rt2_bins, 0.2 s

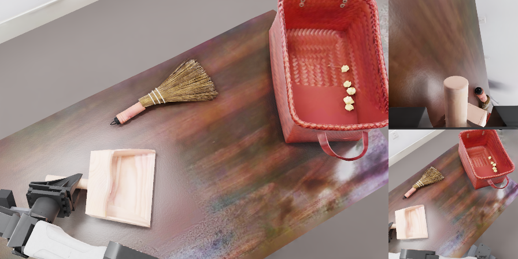R 508 66 47, 49 -65 -58, 35 -46 82, 22. Camera 162 14 1005, 23 -24 -94, -72 -69 0

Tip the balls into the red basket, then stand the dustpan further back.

0 128 128 128 128 128 128 255
